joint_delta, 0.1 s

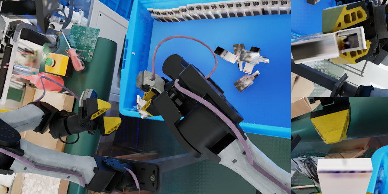R joints 44 137 55 62 -68 9, 206 180 196, -39 91 -13, 83 29 -47, 23. L joints 56 117 49 -82 49 49, 174 268 237, 31 -89 -33, 38 -20 90, 94. Camera 147 -192 882, 11 48 -87, 6 -88 -47

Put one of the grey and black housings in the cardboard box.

R517519502637488530487 L495521491492516500500
